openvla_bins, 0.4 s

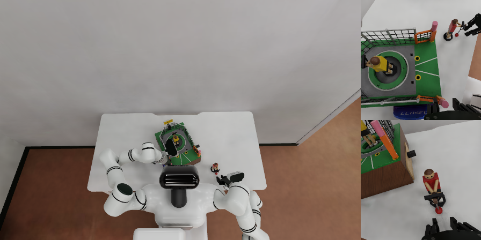R 263 380 1373, -37 -10 92, 92 -16 35, 29. L -59 264 1261, 28 36 89, 37 81 -45, 34. Camera 1441, -2 -48 -88

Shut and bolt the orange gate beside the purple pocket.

128 128 128 128 128 128 127 128 133 138 128 129 128 20
